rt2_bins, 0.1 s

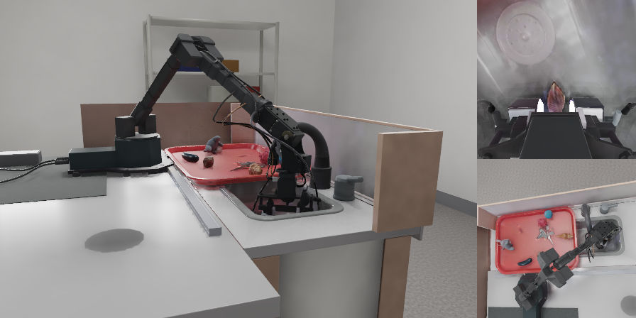R 244 -343 -44, -3 -3 -100, 92 -39 -2, 30. Camera -30 -948 221, 28 94 -20, 96 -29 1

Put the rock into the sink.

0 128 129 131 128 128 128 108
